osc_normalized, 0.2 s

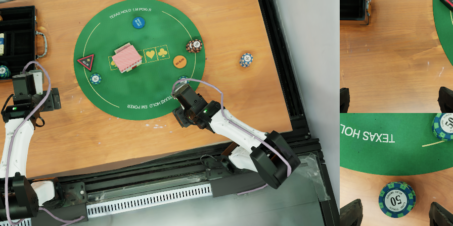R 212 -179 55, 37 17 -91, 42 -91 0, 60. L 320 284 128, 48 -3 -88, -6 -100 0, 81. Camera -138 -54 1417, 25 -5 -97, -18 -98 0

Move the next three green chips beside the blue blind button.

[-0.001, 0.001, -0.007, 0.000, 0.000, 0.000, -0.35, 0.000, 0.000, 0.000, 0.000, 0.000, 0.000, -0.82]
